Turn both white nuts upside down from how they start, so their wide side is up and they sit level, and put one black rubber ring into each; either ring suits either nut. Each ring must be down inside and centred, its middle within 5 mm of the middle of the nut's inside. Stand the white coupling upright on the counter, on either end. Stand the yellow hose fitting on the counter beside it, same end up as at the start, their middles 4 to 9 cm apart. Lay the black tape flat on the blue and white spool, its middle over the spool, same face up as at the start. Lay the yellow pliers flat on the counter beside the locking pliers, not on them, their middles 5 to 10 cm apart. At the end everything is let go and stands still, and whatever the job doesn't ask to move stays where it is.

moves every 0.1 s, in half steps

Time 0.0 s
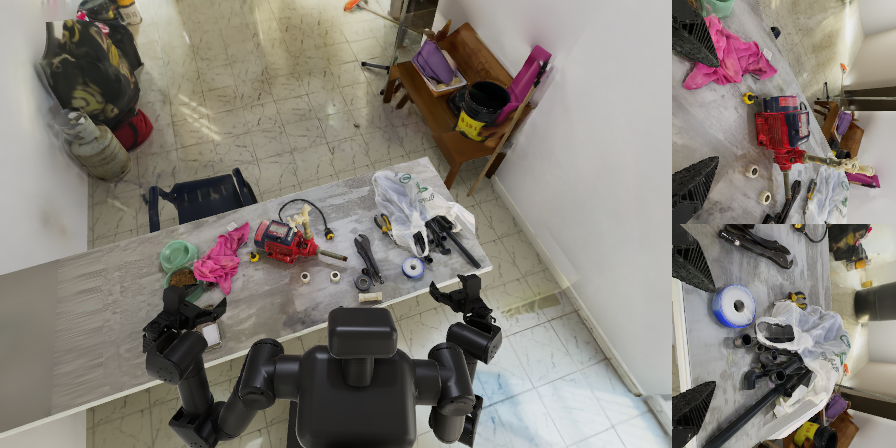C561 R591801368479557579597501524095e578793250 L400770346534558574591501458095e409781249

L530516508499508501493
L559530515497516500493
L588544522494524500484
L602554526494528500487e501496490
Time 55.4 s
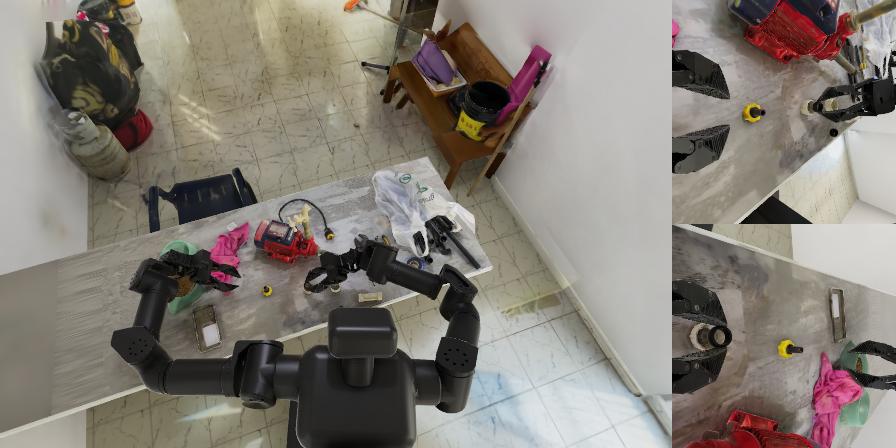C561 R467818363425564484479499598025e587762330 L407805363571571497496500400032e377736285

R506526500
R504524498
R501514499500498500514
R500508497500498500510
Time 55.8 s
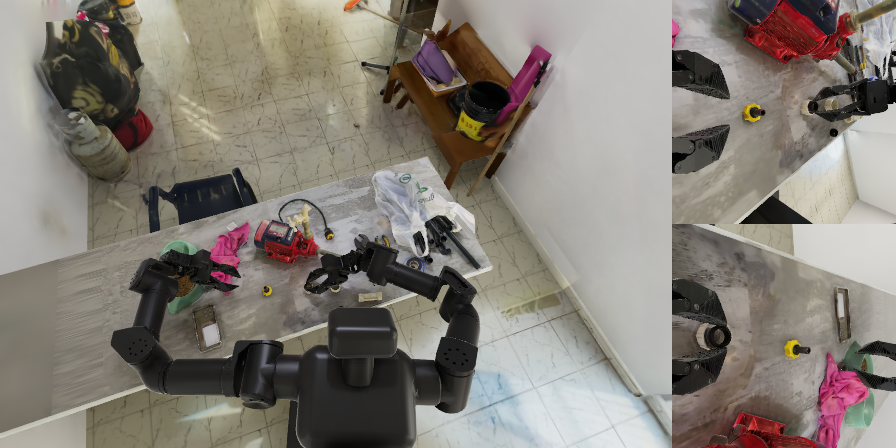C561 R467821363425564484479499598030e587764329 L407805363571571497496500400032e377736285

R501504499500500500507
hold
hold
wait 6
R515468498498502496500
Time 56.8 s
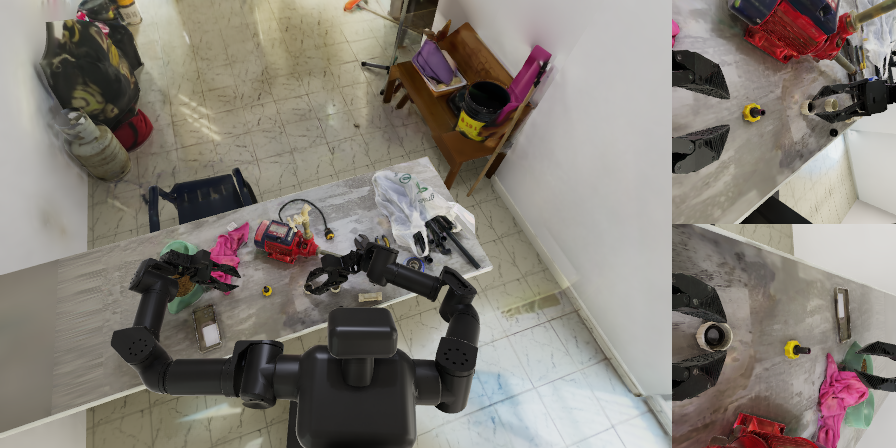C561 R468821362425564483479501598034e589763329 L407805363571571497496500400032e377736285

R532436494497506495500
R566442473500518484505
R599476446500528470505
R609496425505510461505
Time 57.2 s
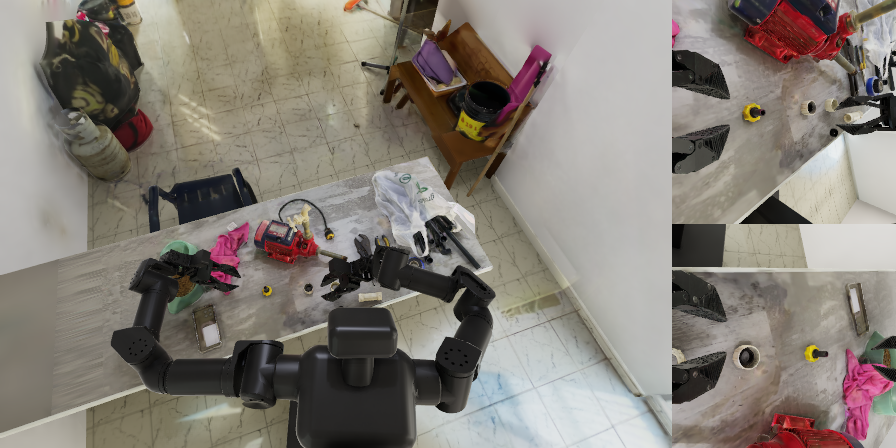C561 R484815354436576491493505600038e598758327 L407805363571571497496500400032e377736285

R606502426510494455500e520478502
R583500443513488461500e502476513
R554498454512486471500
R527498479508490485500
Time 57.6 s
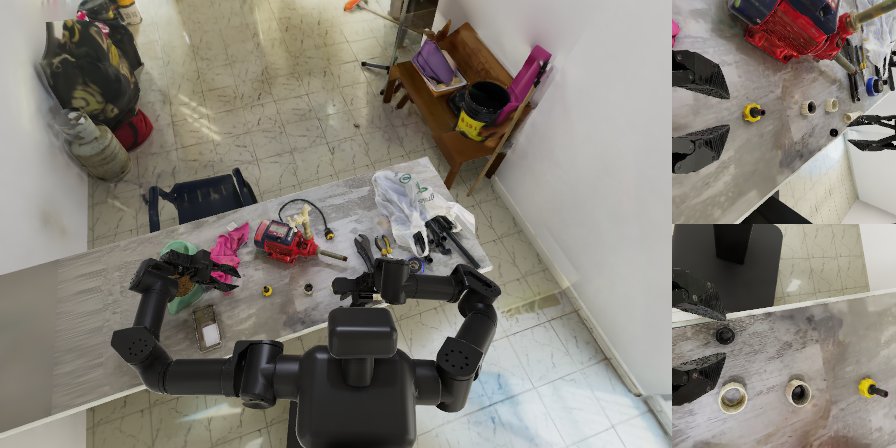C561 R501817343458591494487501599039e600754329 L407805363571571497496500400032e377736285

R502494494503496497500
R497496503
R496496502
R496496502
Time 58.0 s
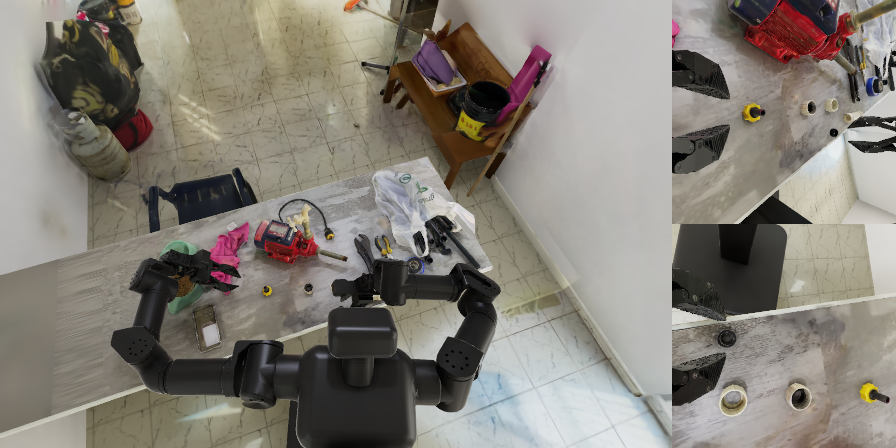C561 R501817342459591494486500599039e599754329 L407805363571571497496500400032e377736285

R497496503
R499496501
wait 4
R494526500
R492552501
R497562495
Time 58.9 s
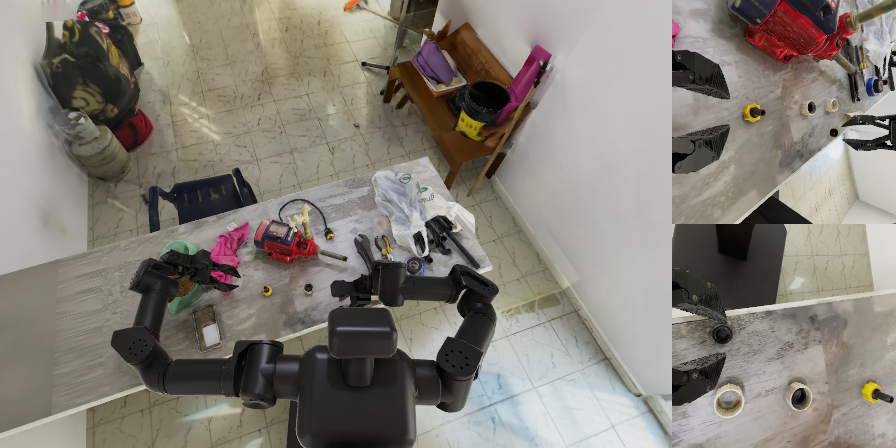C561 R499822343458591495486499599039e599755329 L407805363571571497496500400032e377736285

R498554493
R498532496499500499475
R501512496499500499475
R500502500500500500481
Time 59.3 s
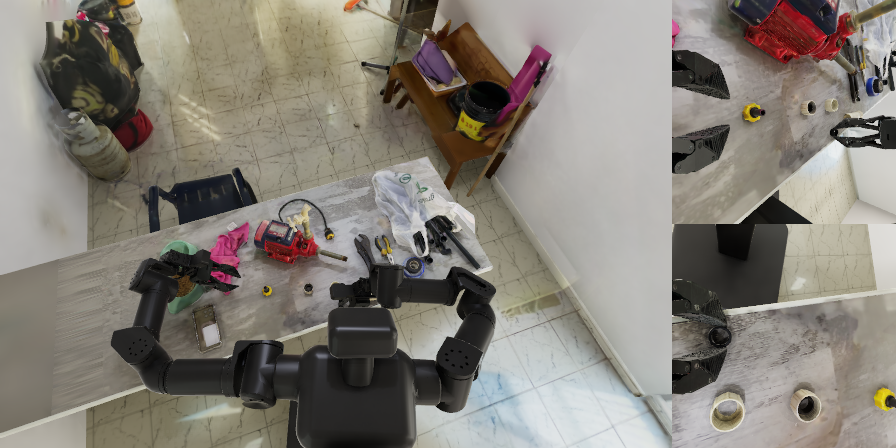C561 R499827343459591494486500599026e599756328 L407805363571571497496500400032e377736285

R501502499500500500490
R501502499500500500490
R501502499500500500490
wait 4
R499466507
R495432514
R479440572
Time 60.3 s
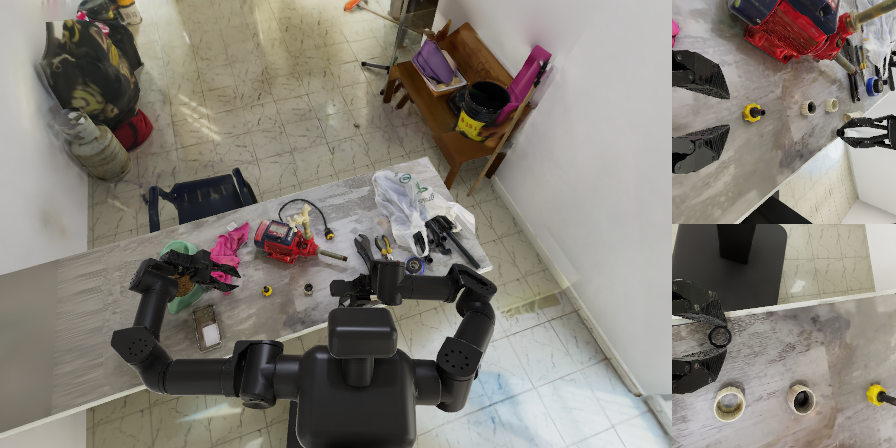C561 R498820345459591493486501599026e597754330 L407805363571571497496500400032e377736285

R467470615
R480490613
R485492586
R490496545
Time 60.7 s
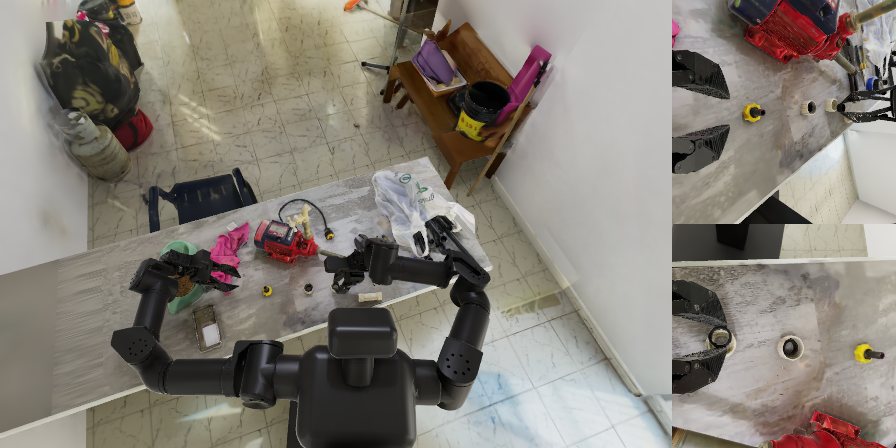C561 R494818363459591494486500599026e592747336 L407805363571571497496500400032e377736285

R497496519
R499498501
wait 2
R497508503
R499520504
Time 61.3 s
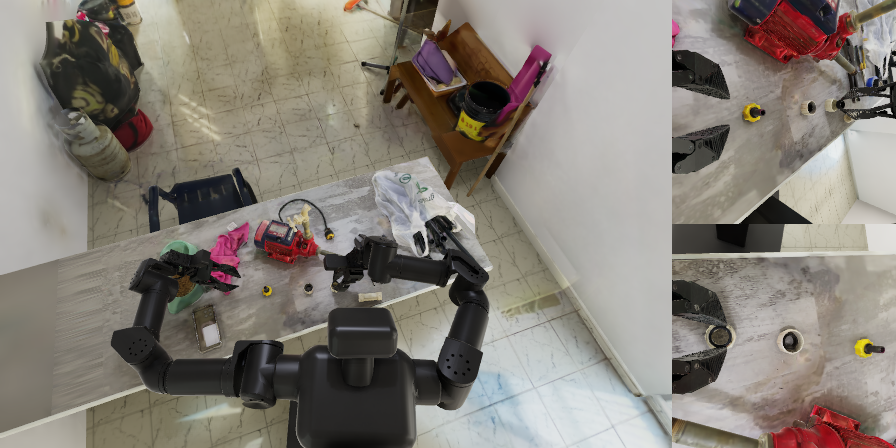C561 R494819365459591494486500599026e591747337 L407805363571571497496500400032e377736285

R500524503
R501522499
R499512499500500500514
R499506499500500500510
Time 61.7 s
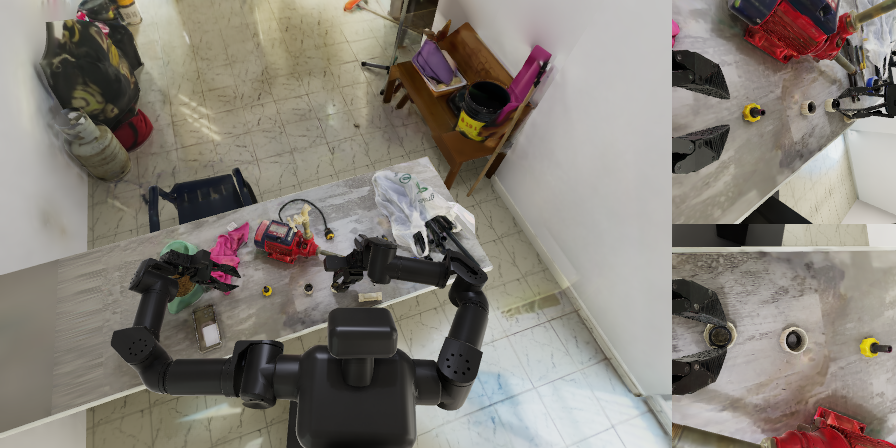C561 R494822365459591495486499599030e591748336 L407805363571571497496500400032e377736285

R500504497500500500507
R500504497
R500502497
hold
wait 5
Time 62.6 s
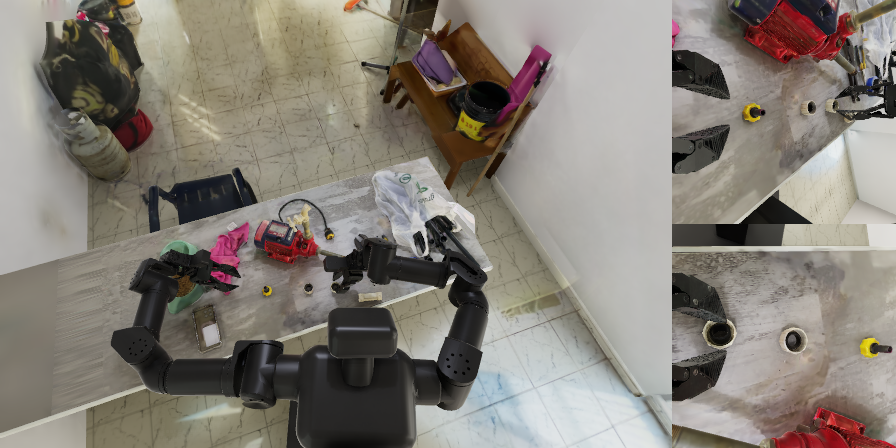C561 R494822365458591495486499599034e592748336 L407805363571571497496500400032e377736285

R508472499
R514444499
R552448498502502507507
R588472488501504511507
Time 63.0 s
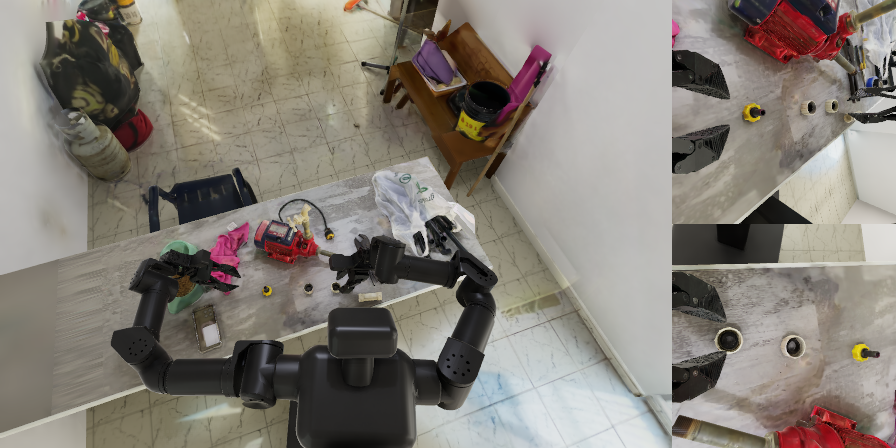C561 R500815362456590494486500599037e599745333 L407805363571571497496500400032e377736285

R616500480499508510510
R616506477499508510507
R616510477499508510505e604496394
R615508479499508510500e591490388
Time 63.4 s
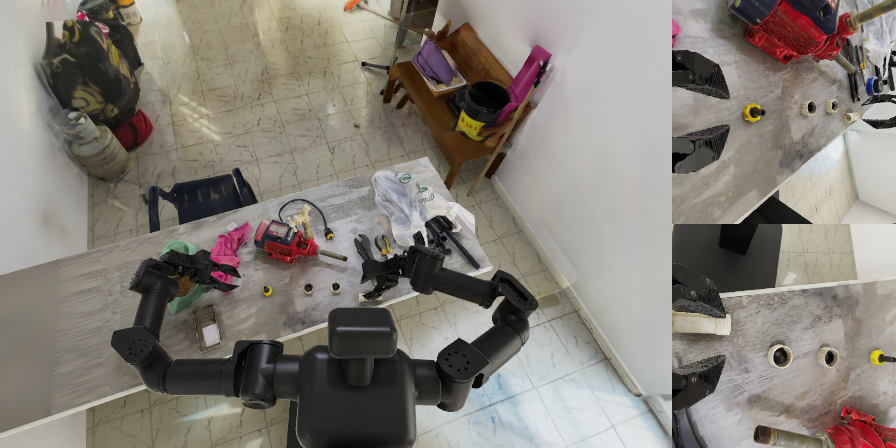C561 R522815357448585495489499599045e620743315 L407805363571571497496500400032e377736285

R592510477498506506500
R573508487500506503500
R535500496
R514500502
